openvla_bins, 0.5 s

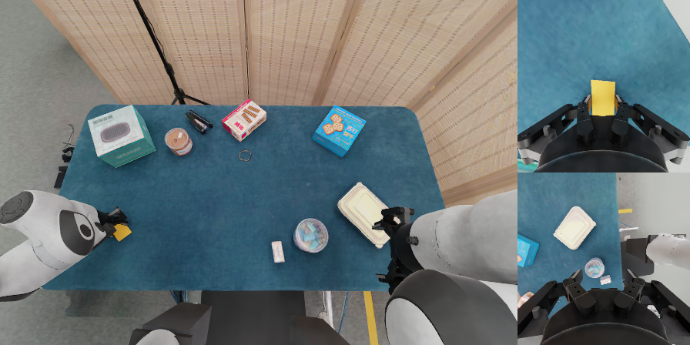R 244 159 430, -2 38 92, -13 92 -38, 85. L -484 189 726, -1 37 93, -71 65 -27, 45. Camera 767, 1 -37 -93

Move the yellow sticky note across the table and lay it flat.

128 128 128 128 128 128 255 128 128 128 128 128 128 255
